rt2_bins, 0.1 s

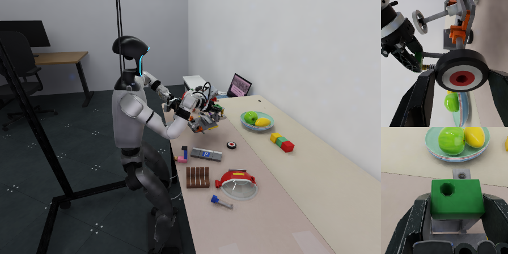R 397 -33 161, 85 26 -45, 23 -97 -11, 40. L 260 72 108, 49 -86 -14, -10 11 -99, 48. Camera 69 -845 587, 20 83 -53, 97 -23 0

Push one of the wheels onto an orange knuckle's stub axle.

0 128 128 128 128 128 128 255 128 126 128 128 128 128 242
